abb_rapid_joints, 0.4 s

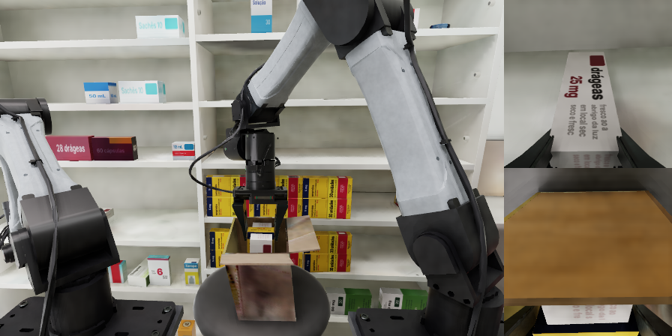R joints 38 117 78 -60 -7 38, 248 12 108, -19 0 -98, 0 -100 0, 56. L joints 49 153 63 72 49 15, 416 493 35, 98 -3 -20, -3 -100 -1, 36. Camera -278 -8 368, 97 6 -24, 6 -100 -1
T_ROB_R: MoveAbsJ [38.3,117.3,78.1,-59.7,-6.7,37.9], vmax, fine, tool0;
T_ROB_R: g_MoveTo 56.2;
T_ROB_L: MoveAbsJ [48.9,153.5,62.7,72.5,49.2,14.7], vmax, fine, tool0;
T_ROB_L: g_MoveTo 36.0;

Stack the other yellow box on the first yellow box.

T_ROB_R: g_MoveTo 56.0;
T_ROB_L: MoveAbsJ [48.8,154.0,63.0,72.5,48.6,14.2], vmax, fine, tool0;
T_ROB_L: g_MoveTo 34.1;
